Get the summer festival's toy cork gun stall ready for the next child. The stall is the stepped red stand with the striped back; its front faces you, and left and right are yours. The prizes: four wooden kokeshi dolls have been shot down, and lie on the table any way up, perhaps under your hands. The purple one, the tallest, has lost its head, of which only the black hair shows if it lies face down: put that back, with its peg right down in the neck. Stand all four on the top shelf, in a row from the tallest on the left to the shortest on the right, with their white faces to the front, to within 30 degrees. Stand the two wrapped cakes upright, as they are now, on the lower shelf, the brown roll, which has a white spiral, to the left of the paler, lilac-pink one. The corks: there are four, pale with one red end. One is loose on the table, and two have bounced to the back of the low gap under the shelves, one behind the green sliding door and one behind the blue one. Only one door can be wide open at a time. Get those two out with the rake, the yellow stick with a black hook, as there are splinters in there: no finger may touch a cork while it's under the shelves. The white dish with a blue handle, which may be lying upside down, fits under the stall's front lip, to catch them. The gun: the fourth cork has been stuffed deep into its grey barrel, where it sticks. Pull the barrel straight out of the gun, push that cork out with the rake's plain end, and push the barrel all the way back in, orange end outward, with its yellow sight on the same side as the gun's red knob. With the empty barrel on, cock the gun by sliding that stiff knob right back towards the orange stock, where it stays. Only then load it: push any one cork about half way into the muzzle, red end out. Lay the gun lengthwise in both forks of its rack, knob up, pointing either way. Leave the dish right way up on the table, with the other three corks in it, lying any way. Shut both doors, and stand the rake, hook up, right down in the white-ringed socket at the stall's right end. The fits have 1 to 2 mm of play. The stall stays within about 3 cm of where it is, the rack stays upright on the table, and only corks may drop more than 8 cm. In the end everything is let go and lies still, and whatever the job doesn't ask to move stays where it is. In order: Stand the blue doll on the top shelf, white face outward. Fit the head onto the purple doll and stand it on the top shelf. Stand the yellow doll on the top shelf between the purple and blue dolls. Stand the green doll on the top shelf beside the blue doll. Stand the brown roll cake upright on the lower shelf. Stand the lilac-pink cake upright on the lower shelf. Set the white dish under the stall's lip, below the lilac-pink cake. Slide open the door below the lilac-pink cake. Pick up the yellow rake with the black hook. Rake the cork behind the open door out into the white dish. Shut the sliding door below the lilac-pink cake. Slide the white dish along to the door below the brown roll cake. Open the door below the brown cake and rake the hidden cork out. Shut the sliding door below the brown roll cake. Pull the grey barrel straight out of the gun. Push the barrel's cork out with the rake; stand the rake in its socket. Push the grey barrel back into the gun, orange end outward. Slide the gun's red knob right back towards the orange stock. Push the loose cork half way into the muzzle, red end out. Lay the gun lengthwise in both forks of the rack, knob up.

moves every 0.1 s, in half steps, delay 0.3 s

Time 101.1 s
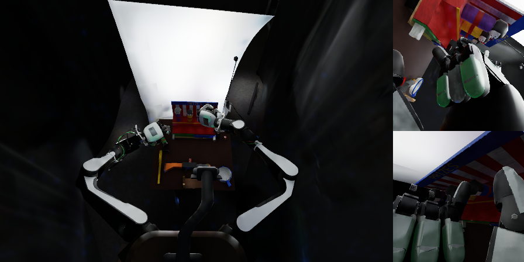C558 R521726428506584554599500488035 L453758405551586502576454546044

L501512514495506512500
L501512514495506514500
L503512514497506514500
L505506512498504508500
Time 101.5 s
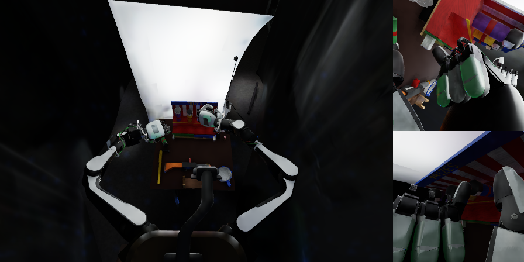C558 R521726428506584554599500488035 L452762408539592495585467542044

L505506510496502508500
L503508510497502510500
L505506510498502506500
L506502506
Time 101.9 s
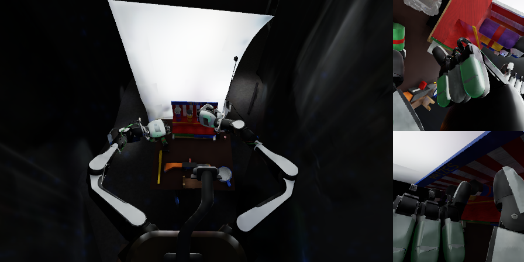C558 R521726428506584554599500488035 L451764409531595491588475540044

L506500502
L504500500
hold
hold
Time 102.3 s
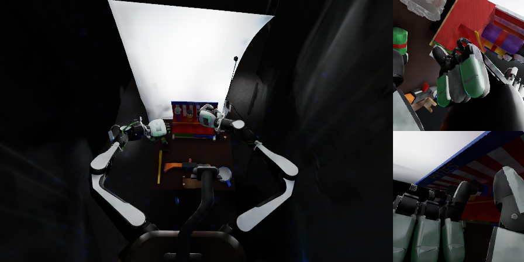C558 R521726428506584554599500488035 L451765411527596489589480540044

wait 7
L502510500
L502518498500496500500
L504532496
L502538494500496502500
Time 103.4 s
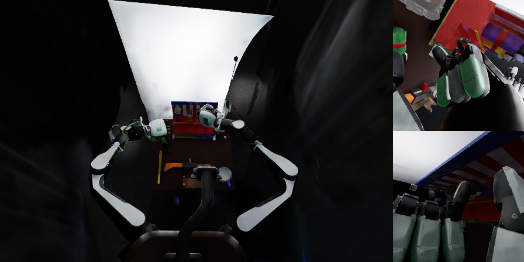C558 R521726428506584554599500488035 L451765411527596489590479540044

L504538492498496500500
L504532492
L502522496
L502518498
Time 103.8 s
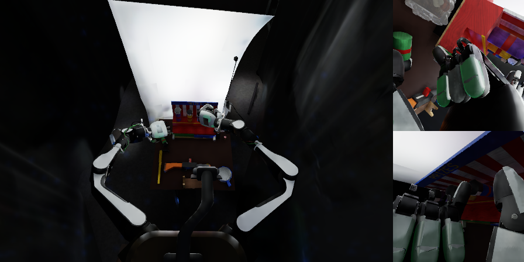C558 R521726428506584554599500488035 L452769411527596490588479542044

L500516500500498502500
L500518498
L500518498
L502518498
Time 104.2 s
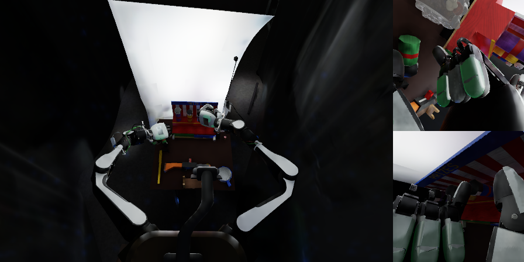C558 R521726428506584554599500488035 L452773410528596489588479543044

L500512498500498500489
L500508498500498500489
L500506498500500500483
L500504498500500500487
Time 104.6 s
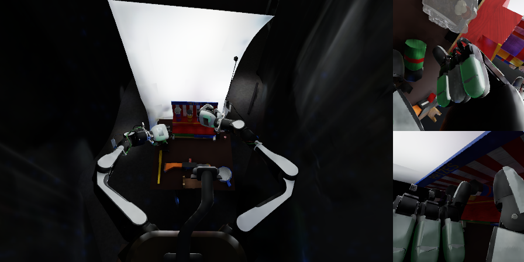C558 R521726428506584554599500488036 L452776410527596490588480543043

L500504500500500500471
L500502500500500500476
L500502500500500500480
L500502498500500500480
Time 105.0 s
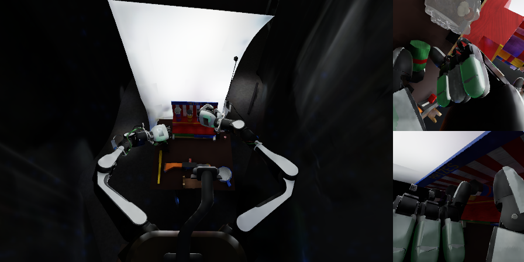C558 R521726428506584554599500488036 L452777410527596490588480544025

L500502498500500500480
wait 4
R498502492504496498500
R493504484506492496500
R486512465511484489505
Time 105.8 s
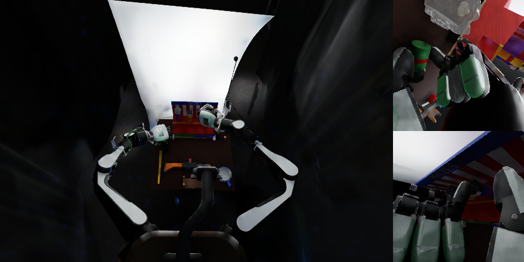C558 R521726428506584554599500488036 L452777410528596490587479544023

R483514453517476485505
R485522443517474485505
R484522439519474485505
R486522439517474483505
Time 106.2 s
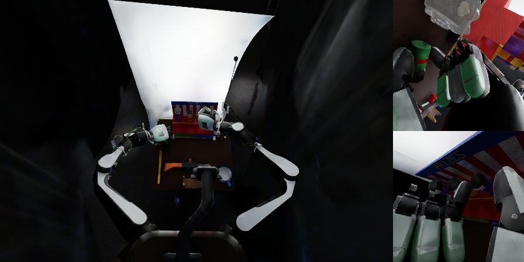C558 R518727424505579561600495498036 L452777410528596490587479544023

R486522439517472483505
R484520441521472483506
R484522441519474483505
R482522439519474481506
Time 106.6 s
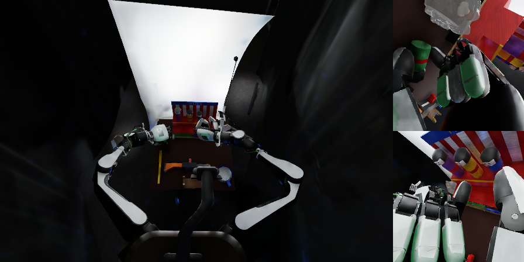C558 R513730413501568573597483515036 L452777410528596490587479544023

R482520439521472481505
R482520441521472483506 L502472500
R484520441519472483505 L502444498498502500490
R487518449515476483506 L517428485494506496490
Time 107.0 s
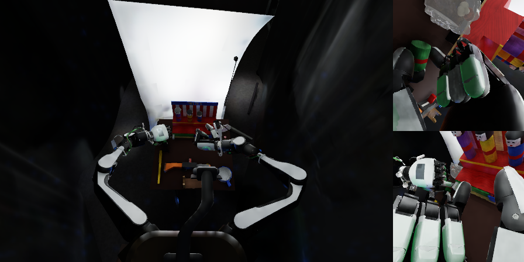C558 R509733401493556583590467530037 L452777410528596490587479544023

R487514457515480487505 L525422480490508495490
R488510461515482489505 L529428474488510497490
R488512463513484487505 L538436470488512497490
R488510463513482487505 L544440465486512499490
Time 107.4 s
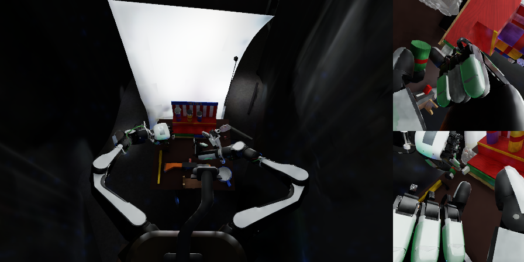C558 R505737391483546587578453540038 L455770406527595483589482542023

R488510463515482489505 L546444461484514501490
R495508476510488493505 L533458478494510498490
R492508474508488492506 L535462476494510502490
R490508469511486489505 L540464464485512509490
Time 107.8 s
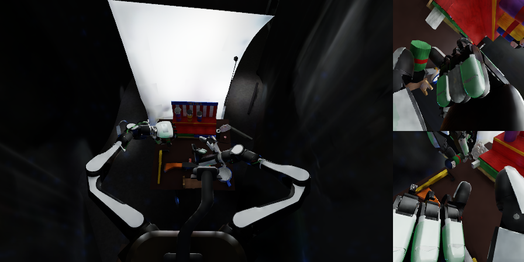C558 R503738383475538589569442544038 L462760399524592469592488537023

R486510463515482489505 L553456457485516509490
R490506475510488493505 L543464475494512502490
R492508474510488491505 L548470469494512506490
R490508469513484489505 L550474459489512515490
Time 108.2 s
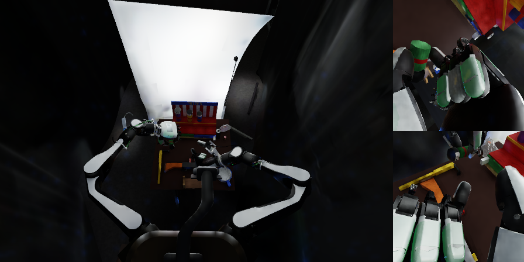C558 R501740378469533589560434545039 L467754392517589458595497532023

R486510463513482489505 L555470457491514517490
R491506477508490494505 L546474473496512506490
R493504478508490494505 L539482478498510506490
R493504478510490493505 L531488474497506512490
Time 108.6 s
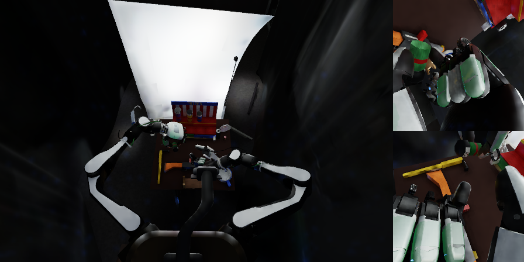C558 R499742372462528588551427545039 L474749385507586450596508527023

R493504478510490493505 L533488476499508512490
R493504482506492496505 L533486478498508508490
R495504486506492496505 L529486480498506506490
R495502488506494496505 L521490485500506506490
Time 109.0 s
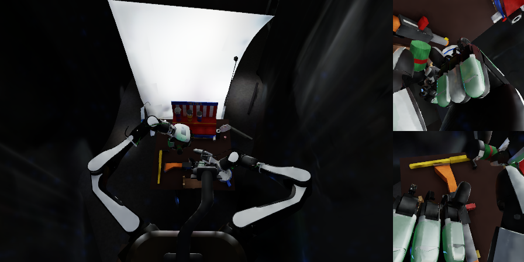C558 R497743368457525587545422545039 L479747381499585447596515523023

R496500492502496498505 L515492491
R496500492502496500505 L513492491500504502490
R498502492504496498505 L513492489498502504490
R498502492504496498505 L515492487498502506490
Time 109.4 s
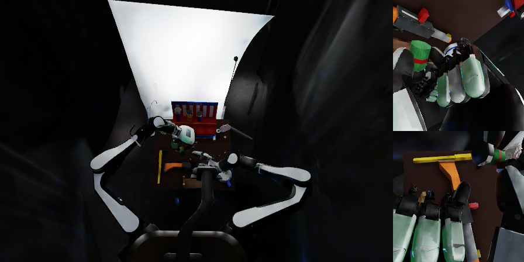C558 R496744365453523585540419543040 L483746378493584446596521520023

R495502490504496498505 L519492487500504506490
R498500494502498498505 L515494491
R498500496 L510494495
L506494500
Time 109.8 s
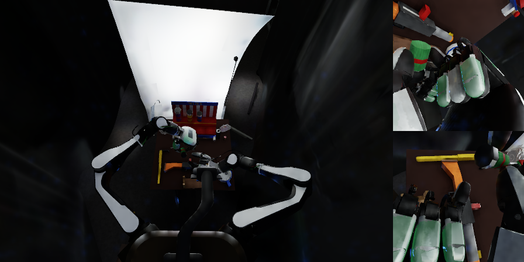C558 R496745363451522584537418543040 L484746376489583445595526519023

L504494500
L504494500
L502494500
L502496500
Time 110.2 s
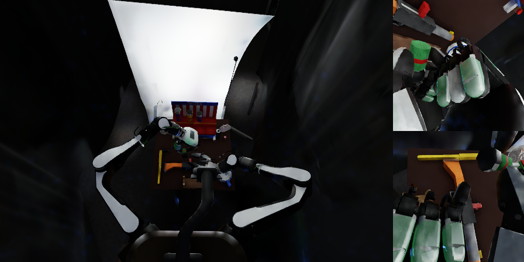C558 R495745362451522584536417543040 L486746375487583446595526518023

L504496500
L504494500
L504496500
L502496500
L502494500
L502496500
L504496500
L502496500
L502496500
L502494500
L502496500
L504496500
L502496500
L502496500
L502496500
L502496500
L502496500
L502496500
L502496502
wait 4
R496498502
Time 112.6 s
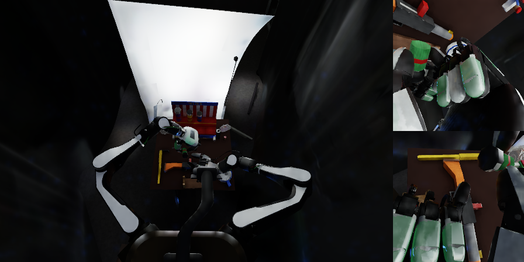C558 R495745362451522584536417543041 L486745375487583446595526518023

R492498506
R481494513
R473494516
R475494512
R476496507
R480498507
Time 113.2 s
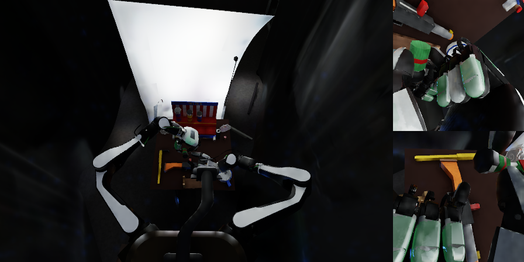C558 R494744364452522585536417542041 L486745375487583446595526518023

R480496507500496500500
R482496507
R483496509
R485498509
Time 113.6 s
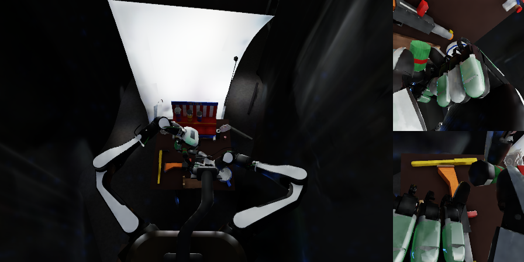C558 R491744366451522585536417542041 L486745375487583446595526518023

R486498505
R492498502500498500460
R496498502500500500460
R498500502500500500472
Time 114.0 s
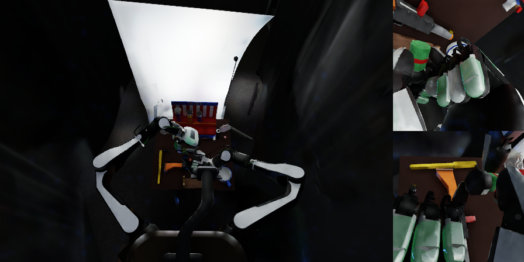C558 R488743368451522584536417543041 L486745375487583446595526518023

R498500502500500500476
R498500502500500500476
R498500502500500500476
hold
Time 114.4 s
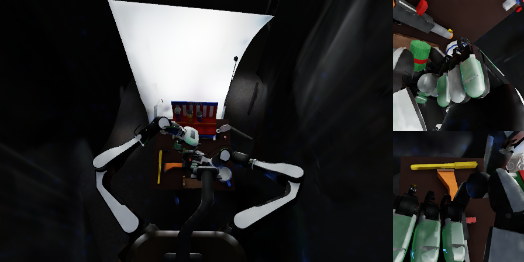C558 R488743368450522584535417543026 L486745375488583446595526518023

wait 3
L500500500500500500523
L500500500500500500523
L500500498500500500519
L500500500500500500511
L500500500500500500507
L500500500500500500506
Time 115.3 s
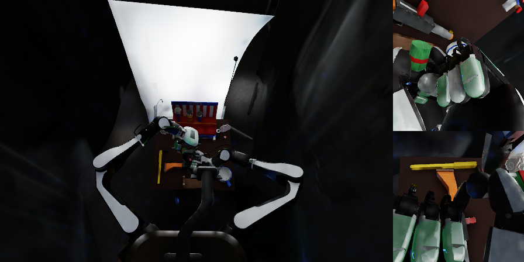C558 R487743368450523584535417543026 L486745375487583446595526518029

L504478504500500500505
L508456506
R504498506496504502490 L517442509
R509498513492508504490 L517440511
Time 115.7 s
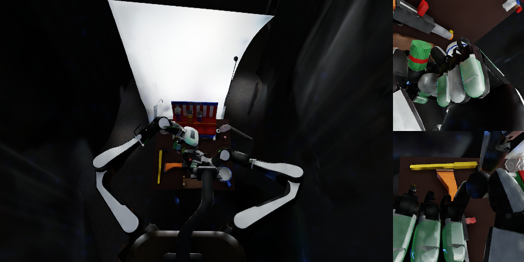C558 R487743368450523584535417543026 L486745375487583446595527517036

R509500511494506502490 L510462507
R504502508 L506484504
hold
hold
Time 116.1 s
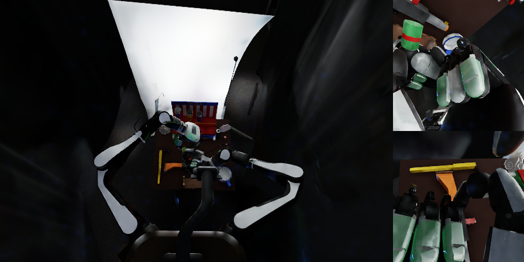C558 R488743369452524584538419544026 L488735376487583445595526517036

hold
hold
L490496505
L480492507
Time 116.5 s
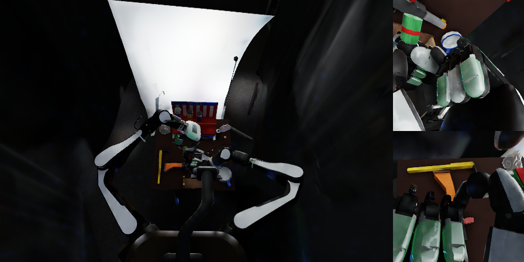C558 R488743370453524585538419544026 L489734376487583446595526517036

L457486517
L439478524
L449482519
R504500504498502502490 L447482521
R507498512494506502490 L437480524
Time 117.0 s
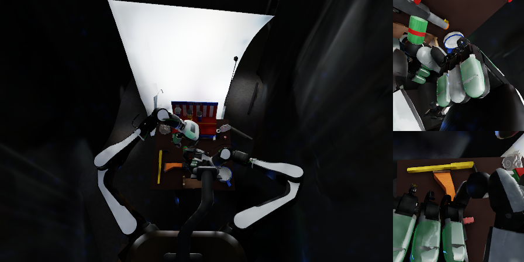C558 R488743370453524585538419544026 L486733376486583446595527515036

R507498512494506502490 L441478522
R516498525488512507490 L435478524500496498505
R522498541481518509490 L431476526500498498505
R520500535486514507490 L449482519
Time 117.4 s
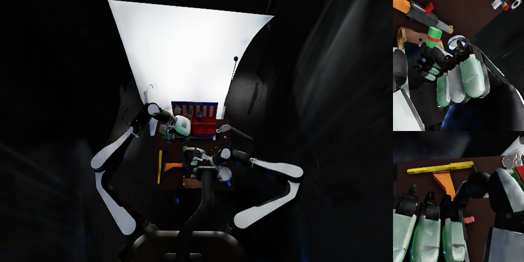C558 R489743371454526585540420546026 L475728381486583446595527515036

R522498539484516507490 L467488512
R527496546479522509490 L474492508
R531496554475526512490 L484494505
R534496560475528514490 L492498504
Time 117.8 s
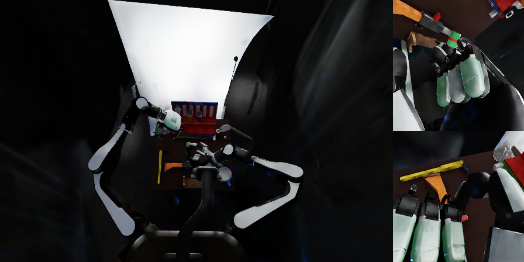C558 R492742378461532586549428549026 L464725385487583446595526517037

R532496558475526514490 L498500502
R530496558473526514490
R530494558475526514490
R528492558475526514490
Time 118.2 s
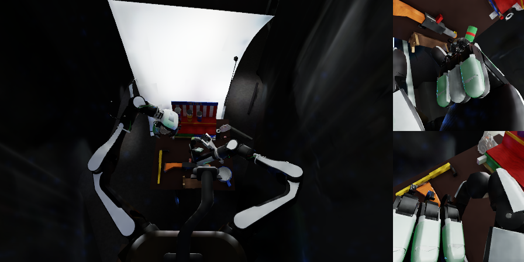C558 R498742387472543586561439551026 L462724386487583445595526517037

R527494556475526512490
R527494556477524511490
R527492556477524513490
R528492558475526514490
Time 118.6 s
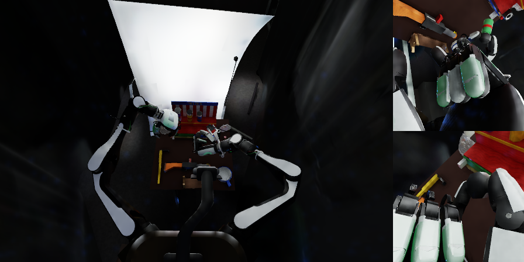C558 R504741398484558580576455548026 L462724386487583445595526517037

R528492558475526514490
R526492559477524513490
R526492559477524513490
R526492559477524513490
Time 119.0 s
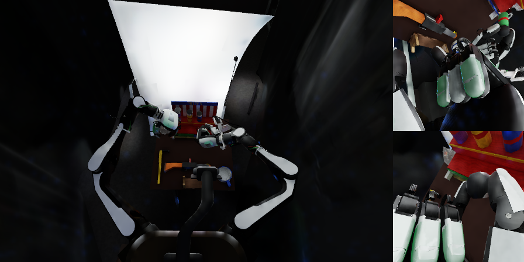C558 R511741409492571570587471540026 L462724386487583446595526517037

R523490557477524513490
R519492551481520511490
R510492539487514509490
R506496530488512507490
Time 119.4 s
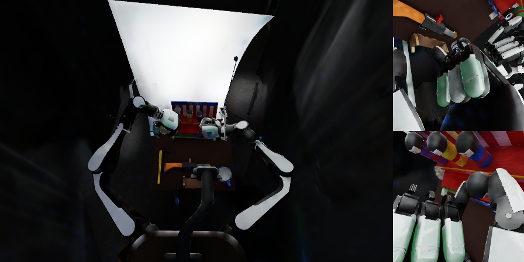C558 R518740421497584554596487525026 L462724386487583446595526517037

R504496526490510505490
R503494524492508504490
R503494520494506504490
R503496516494506504490
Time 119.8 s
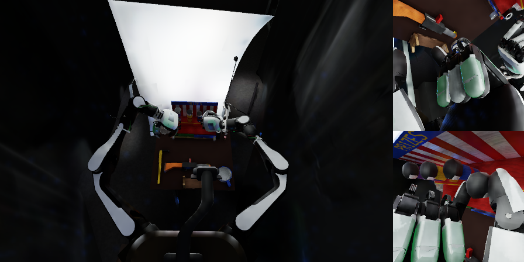C558 R522739428498589545599494515026 L462724386487583446595526517037

R501498512496504502490
R503498512496504502490
R503498512494506504490
R503496512494506502490
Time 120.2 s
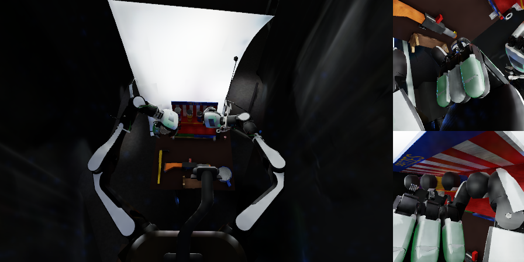C558 R524739432498592540600498510026 L462724386487583446595526517037

R498496508
R496496504
R494500500
hold
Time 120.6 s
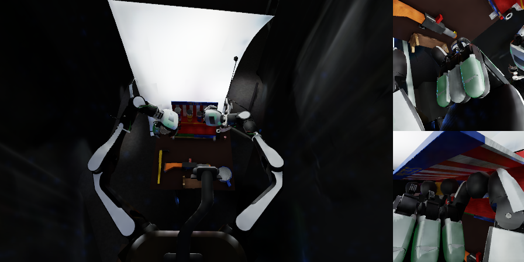C558 R525739434498593536600500506026 L462724386487583446595526517037

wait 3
R496508498502498502490
R496518496
R498518496
R498518496
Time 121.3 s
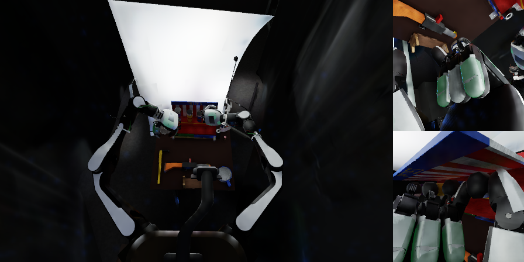C558 R524738434498593537600500506026 L462724386487583446595526517037

R498514498
R496516496
R498516498502498502490
R500514498
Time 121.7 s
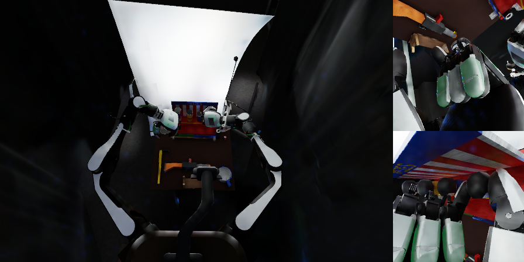C558 R524741433497593538600500507026 L462724386487583446595526517037

R500510498
R500508500
R498504500500500500526
R498502500500500500526
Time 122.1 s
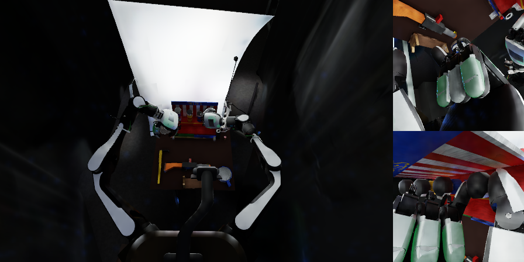C558 R523744433496592539600501508026 L462724386487583446595526517037

R498502498500500500519
R500500498498500500513
R500500500498500500509
R500500500500500500507
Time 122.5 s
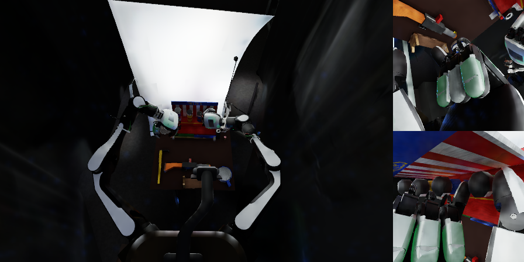C558 R523744433496592539600501508034 L462724386487583446595526517037

R500502500500500500506
R500500500500500500505
R500500500500500500505
R500478500500500500505 L498502502500496496500
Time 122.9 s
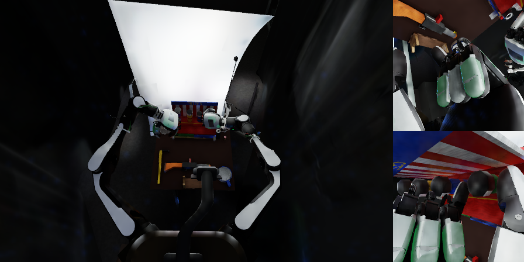C558 R523745433496592538600501508042 L462724386487583446595526517038

R500456498 L498504506500490494500
R500438500 L495512514499480488500
R502434502 L491520519497474482500
R506458502 L485526521495468480500
R506482502 L481528525495464480500
R504498500 L482530527495462482500
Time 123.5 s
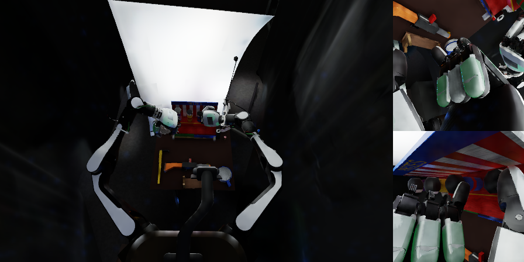C558 R522737433496593537600501508042 L463725388497584445595519524038

L482530527495462482500
L482532527495462484500
L482532527495462484500
L482534529493460486500
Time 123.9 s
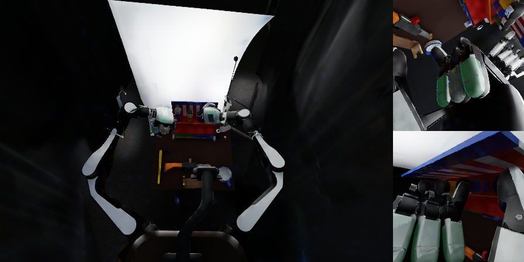C558 R522733433495592539600502508042 L462729393521581445589507545038

L482534529493460488500
L482534531493460488500
L486534529493462488500
L484536529491462490500
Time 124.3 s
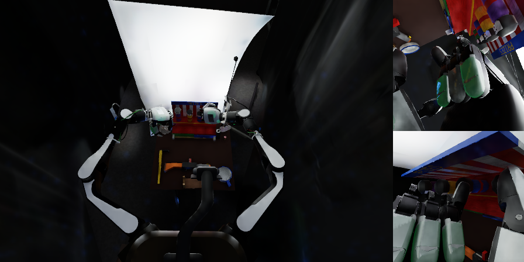C558 R522733433496592538600501508042 L460735399544575450575500566038

L484536529492462492500
L486534531492460492500
L488534529492460492500
L490534529492462492500
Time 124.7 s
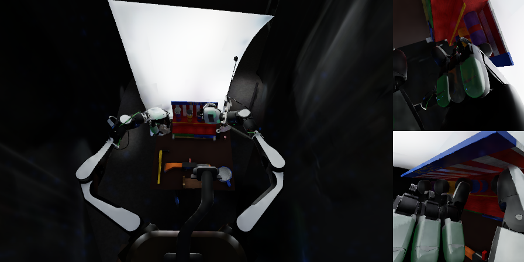C558 R522733433496592538600501508042 L458740405561568461556497583038

L490534529492462492500
L490534529490462493500
L492534529490462493500
L492534531492464494500
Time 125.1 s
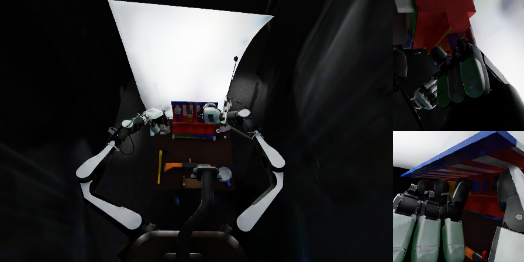C558 R522733433496592538600501508042 L456746411575562476531499595038

L500534528490466493500
L502532526490464493500
L500532526488464495500
L500530526488466495500
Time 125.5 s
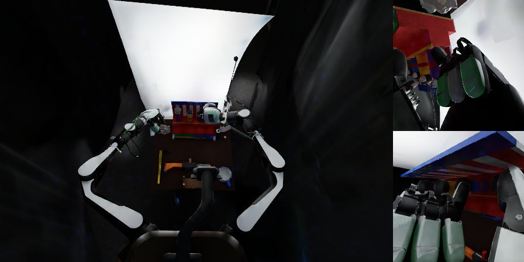C558 R522733433496592538600501508042 L453752417582556494505505600038

L507524522487468489500
L505522518492478494500
L503518514494482496500
L501514512494484498500
